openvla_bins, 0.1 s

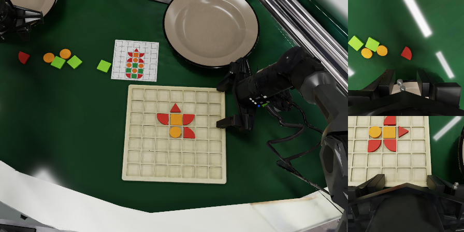R 109 -24 923, -56 29 78, 3 -93 37, 76. L -347 -172 886, -4 23 97, -99 11 -7, 35. Camera 865, 5 -36 -93

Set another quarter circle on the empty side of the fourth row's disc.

128 128 128 128 128 128 231 128 128 129 127 131 142 109
